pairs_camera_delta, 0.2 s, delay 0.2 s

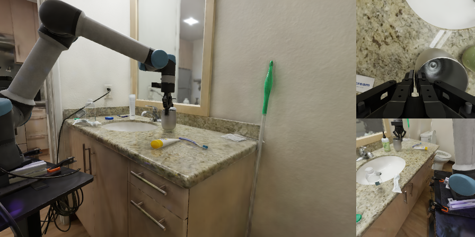R -61 -35 968, -4 99 11, 20 -10 97, 5. Camera 230, 3 -99 -15

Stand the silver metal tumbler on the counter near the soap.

position x=+0 y=+8 z=+2 grip=+29
